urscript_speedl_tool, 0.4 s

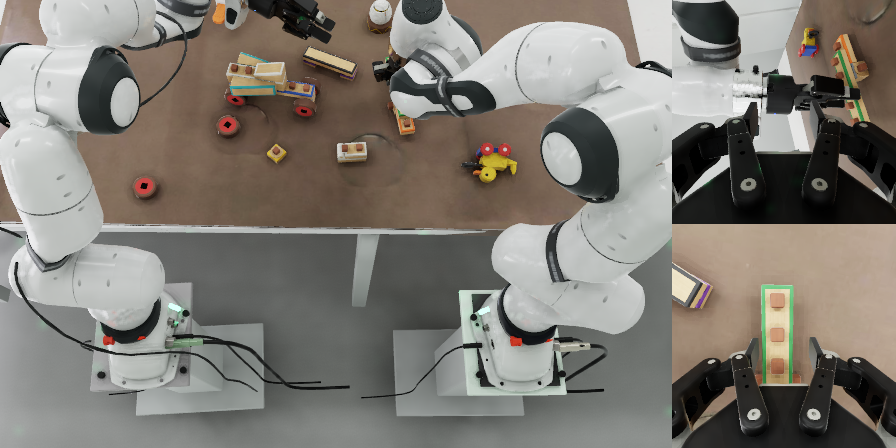R 145 1104 788, -1 96 27, 99 -4 16, 56. L -18 946 788, 88 24 -42, -15 96 23, 51. Camera 1153, 0 93 36, 100 0 0

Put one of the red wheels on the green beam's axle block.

speedl(in_tool([0.000, -0.001, 0.002, 0.01, -0.01, 0.00]), a=5) # right
rq_move(207) # right
speedl(in_tool([0.000, 0.000, 0.000, 0.00, 0.00, 0.00]), a=5) # left
rq_move(107) # left
